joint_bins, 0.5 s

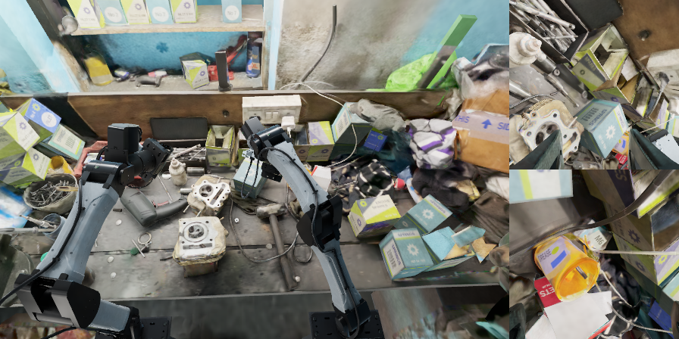R joints 29 140 148 -86 34 -39, 481 -148 174, 42 -40 -81, 77 -31 55, 97. L joints -10 88 90 -44 10 -59, 420 208 291, 69 -30 -66, 41 -58 70, 43. Camera -98 -24 965, 57 -3 -82, -3 -100 1

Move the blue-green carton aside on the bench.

132 119 112 148 121 191 254 128 128 128 128 128 128 116
